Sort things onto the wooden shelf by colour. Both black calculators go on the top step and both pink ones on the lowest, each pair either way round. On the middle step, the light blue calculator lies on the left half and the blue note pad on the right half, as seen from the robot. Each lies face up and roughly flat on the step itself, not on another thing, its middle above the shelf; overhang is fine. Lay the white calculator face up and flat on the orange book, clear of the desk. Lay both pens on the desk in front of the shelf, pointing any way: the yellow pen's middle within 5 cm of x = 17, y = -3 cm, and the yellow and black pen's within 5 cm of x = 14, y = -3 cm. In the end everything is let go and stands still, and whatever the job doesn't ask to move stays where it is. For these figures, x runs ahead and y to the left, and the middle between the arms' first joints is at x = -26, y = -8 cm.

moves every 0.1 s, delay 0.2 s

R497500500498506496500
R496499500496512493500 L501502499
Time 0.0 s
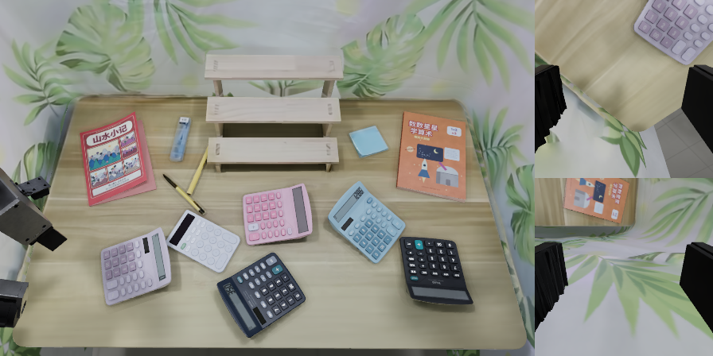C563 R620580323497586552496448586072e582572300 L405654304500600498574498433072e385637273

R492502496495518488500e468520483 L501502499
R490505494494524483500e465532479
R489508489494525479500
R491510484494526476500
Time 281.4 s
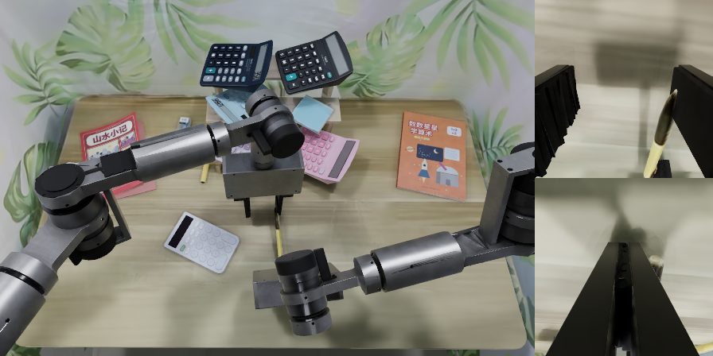C563 R512694296497590544401502490000e578611288 L498688325500599487600501508055e438606297

R496500498
R496499498
R496500498 L501499500500497500500
R496500497 L501499500500497500500
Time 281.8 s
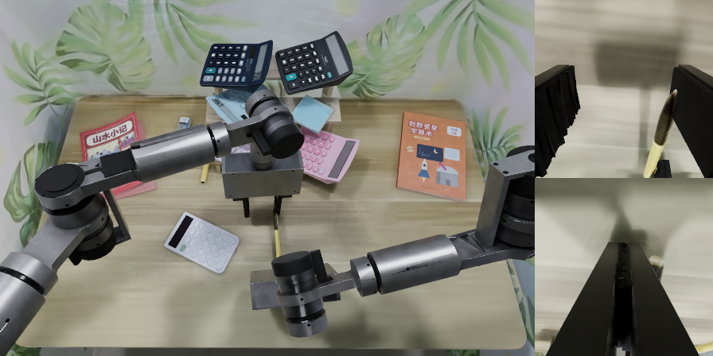C563 R511695296498590544401502490000e577611287 L497688325499599487600502507055e438607297

R495499497 L501500500500496500500
R495500498 L502499500500496500500
R496500498 L502499500500496500500
R496499497 L502499501500496500500
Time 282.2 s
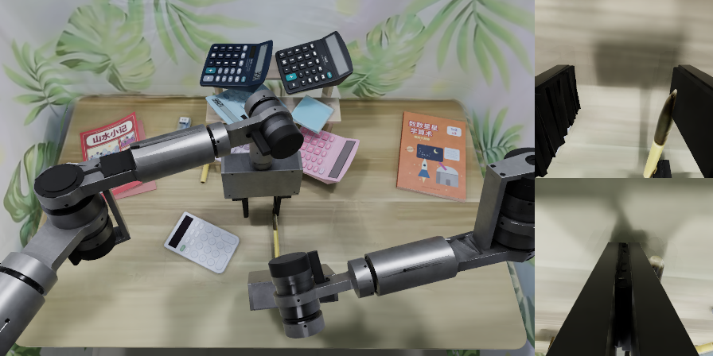C563 R510695296498590544400503490000e576611286 L497688325499599487600502506054e438607297

R496499497 L502499500500496500500
R495499497e500506497 L502499500500496500500
R495500497e500506497 L502499500500495500500
R496501497 L502499500500495500500
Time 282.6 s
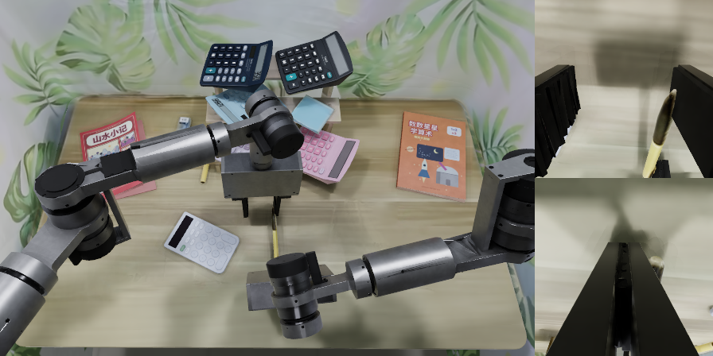C563 R509695296498590544400503491000e576611286 L497688325499599487600502505054e438607297

R496500497 L502499500500495500500
R495500497 L502499500500494500500
R495499497 L502499501500493500500
R496499497 L502499500500492501500
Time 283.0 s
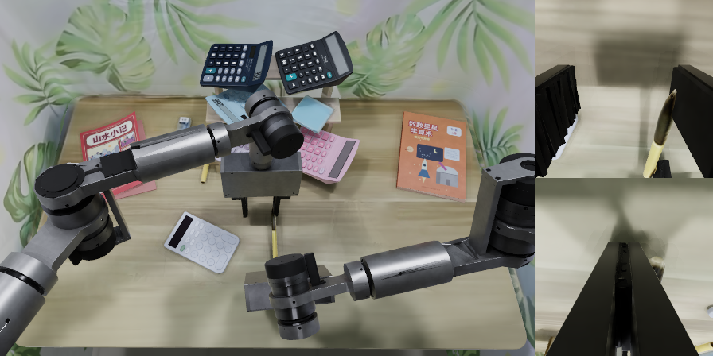C563 R509695296499590544400503491000e575613285 L497688325498599487600502503054e438607297

R497500498 L502499500500492501500
R497500498 L502499501500491500500
R497499498 L502499500500491500500
R497499498 L502499500500491501500
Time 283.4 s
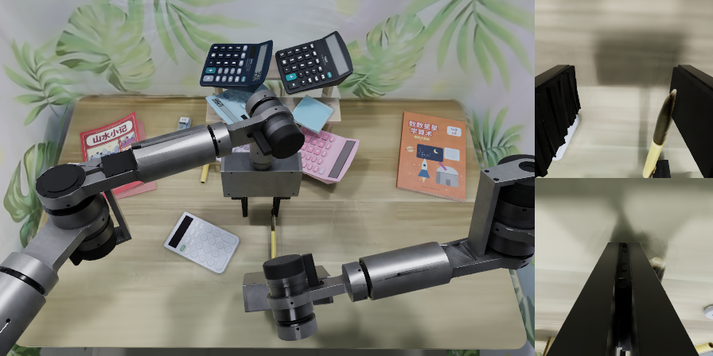C563 R508695295499590544400503491000e575613284 L497688325498599487600502502054e439607297

R500500500500500500500 L502499500500491501500
L502499500500491500500
R499500499 L502499500500491500500
R500499499 L502499500500491501500
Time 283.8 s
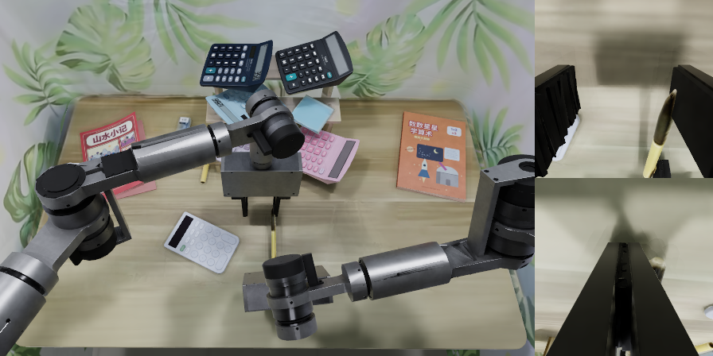C563 R508695295499590544400503491000e575613284 L497688325498599487600502501054e439607297

R500499499 L502499500500492501500
R500500499 L502499500500492500500
R500500499 L502499500500493500500
R500499499 L502500500500495500500
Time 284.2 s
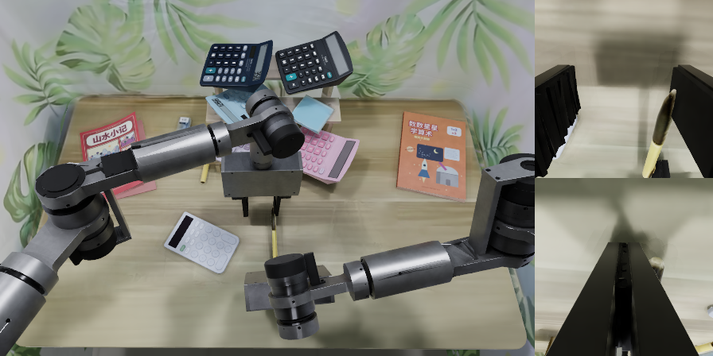C563 R509695296499590544400503491000e575613285 L497688325498599487600502504054e439606297

R500499499 L502499500500495500500
R500500499 L502499500500495500500
R500500499 L502500500500496500500
R501499499 L502499500500496500500
